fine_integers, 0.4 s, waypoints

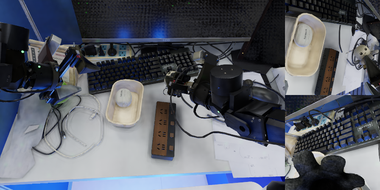R 338 -129 159, 81 42 -41, 16 -83 -53, 75. L 309 122 222, 43 -65 -63, 7 -67 74, 87. Camera -39 4 602, 60 -4 -80, -7 -100 0
33798,-12883,15940,-22420,1603,-12479,7503,30870,12207,22160,22706,3141,4823,8712

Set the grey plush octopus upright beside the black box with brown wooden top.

33116,-10985,18593,-19862,-1899,-14841,3484,31908,7901,22936,21736,3491,763,8715
